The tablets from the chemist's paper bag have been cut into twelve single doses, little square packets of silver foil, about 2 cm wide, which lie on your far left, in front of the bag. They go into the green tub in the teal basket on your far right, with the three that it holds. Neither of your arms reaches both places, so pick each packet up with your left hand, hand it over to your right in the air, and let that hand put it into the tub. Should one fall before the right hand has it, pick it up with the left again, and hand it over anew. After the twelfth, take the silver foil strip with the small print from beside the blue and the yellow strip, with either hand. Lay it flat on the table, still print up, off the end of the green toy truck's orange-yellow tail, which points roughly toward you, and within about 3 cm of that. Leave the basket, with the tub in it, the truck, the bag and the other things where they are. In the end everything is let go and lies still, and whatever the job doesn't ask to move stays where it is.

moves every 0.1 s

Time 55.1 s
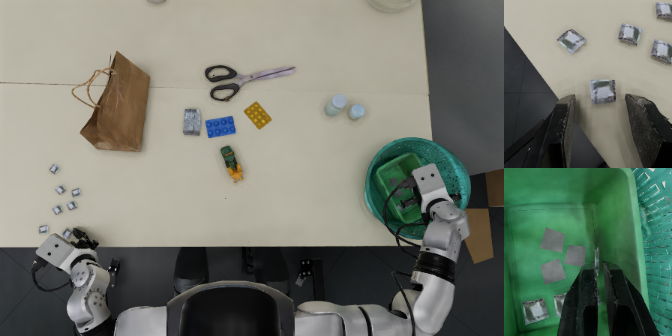C580 R610701276510584553589468534003e580653215 L403712244442565548563498578036e448682182

R500508499498500498498 L500503502
R500503500499500500520 L501502502500501500475
R500502499500500500520 L502502501499501500475
R499502499499500500514 L502502501499501500485
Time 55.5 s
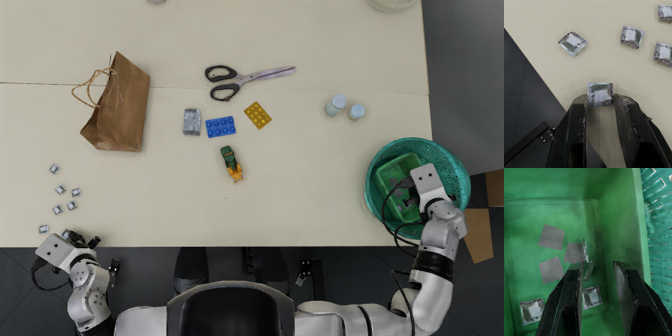C580 R610702276511585552588467534020e580653215 L403712244441565549563499578018e448682183

R498502500 L502502502499501500494
L503502502500501500494
L503502501500501499494
L502502500500501499504
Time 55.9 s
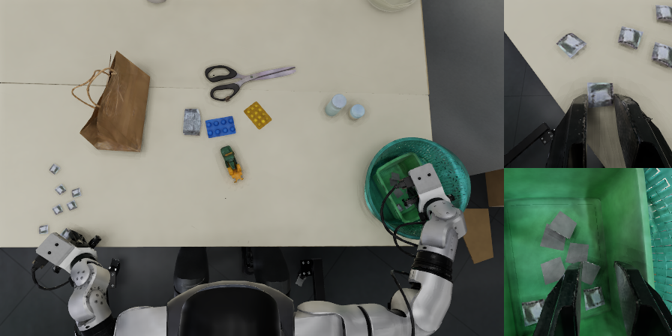C580 R609702276511585552588468534021e580653215 L403712245441564549563499577018e448682183

L502502500
L502502500
L501501499
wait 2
L501494500
